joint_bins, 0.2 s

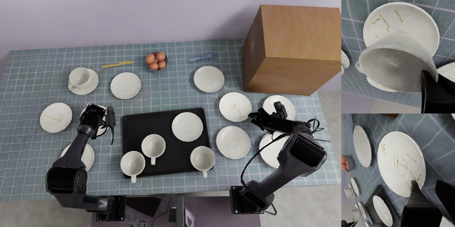R joints -40 108 -49 66 55 -43, 336 -375 56, 52 48 -71, -52 -48 -71, 31. L joints -9 93 -65 31 64 62, 328 358 93, 11 39 -91, -98 -11 -16, 4. Camera -7 5 1033, 37 0 -93, -5 -100 -2

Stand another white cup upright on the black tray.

128 128 128 128 128 128 82 112 108 132 130 131 127 0
